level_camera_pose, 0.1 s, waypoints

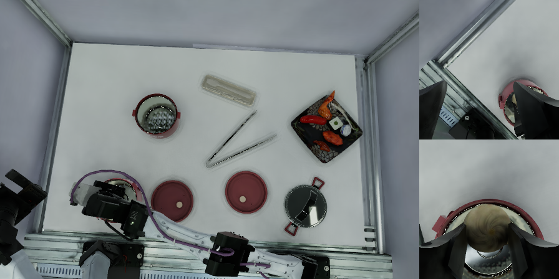R -343 933 7, -74 62 27, 33 0 94, 50. L -490 753 2, -43 77 47, 73 0 68, 89. Camera 1009, 0 98 21, 100 0 0
R414733252426562527533500594050 L378688251457577547573500568089

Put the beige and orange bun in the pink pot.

R416740252429565526533499594009 L378688251457577547574500568090
